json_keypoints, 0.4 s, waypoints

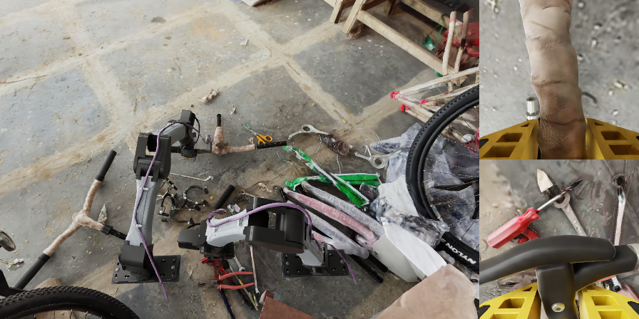R 54 29 142, 1 -10 -99, -2 -99 10, 22. L 523 170 53, 18 -6 -98, -98 -2 -18, 29. Camera -130 -30 1123, 49 -1 -87, -3 -100 -1
{"right": {"points": [52.3, 40.7, 261.0, 53.9, 49.5, 139.5, 53.2, 7.7, 143.7]}, "left": {"points": [501.9, 177.1, 170.4, 498.8, 169.7, 48.2, 547.2, 170.4, 56.8]}}

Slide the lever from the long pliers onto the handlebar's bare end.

{"right": {"points": [145.1, 32.1, 301.4, 166.0, 29.1, 182.8, 165.7, 9.2, 184.9]}, "left": {"points": [501.8, 177.0, 170.2, 513.1, 170.0, 50.5, 532.8, 170.3, 54.0]}}
